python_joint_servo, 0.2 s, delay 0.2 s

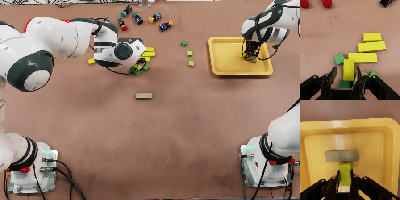R joints 6 21 -10 -131 13 152 80, 531 -566 32, -1 1 -100, -100 5 1, 27. L joints -55 34 12 -115 52 164 -90, 498 75 36, 47 -5 -88, -9 -100 1, 53. Camera -179 -14 1016, 41 0 -91, -2 -100 -1
right.servo_j([0.108, 0.372, -0.179, -2.279, 0.219, 2.661, 1.392])
right.gripper.move(0.027)
left.servo_j([-0.955, 0.587, 0.208, -1.999, 0.915, 2.868, -1.569])
left.gripper.move(0.053)

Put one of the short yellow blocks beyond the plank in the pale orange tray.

right.servo_j([0.105, 0.404, -0.177, -2.254, 0.222, 2.669, 1.390])
right.gripper.move(0.044)
left.servo_j([-0.961, 0.630, 0.218, -1.950, 0.940, 2.873, -1.585])
